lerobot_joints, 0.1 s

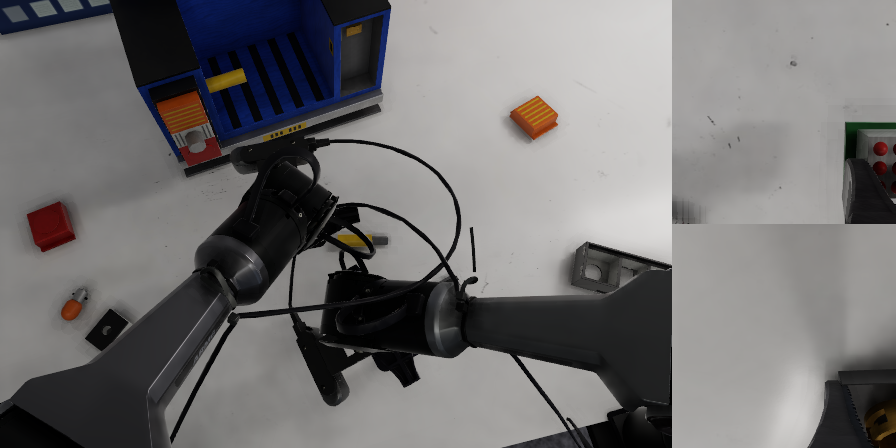R joints 60 116 -74 -12 64 -37, 196 -27 14, 6 -24 -97, 97 23 0, 44. L joints -40 108 -76 13 50 -46, 331 58 68, 26 -1 -97, -4 -100 0, 17. Camera 91 66 683, 36 -9 -93, -24 -97 0
{"right_j1.pos": 59.5, "right_j2.pos": 115.8, "right_j3.pos": -73.8, "right_j4.pos": -11.7, "right_j5.pos": 64.0, "right_j6.pos": -36.6, "right_grip.pos": 44, "left_j1.pos": -40.4, "left_j2.pos": 108.4, "left_j3.pos": -76.0, "left_j4.pos": 12.7, "left_j5.pos": 50.4, "left_j6.pos": -45.8, "left_grip.pos": 17}

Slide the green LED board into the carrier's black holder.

{"right_j1.pos": 59.5, "right_j2.pos": 115.8, "right_j3.pos": -73.7, "right_j4.pos": -11.7, "right_j5.pos": 64.0, "right_j6.pos": -36.6, "right_grip.pos": 32, "left_j1.pos": -44.2, "left_j2.pos": 111.0, "left_j3.pos": -81.7, "left_j4.pos": 9.8, "left_j5.pos": 53.4, "left_j6.pos": -35.5, "left_grip.pos": 2}
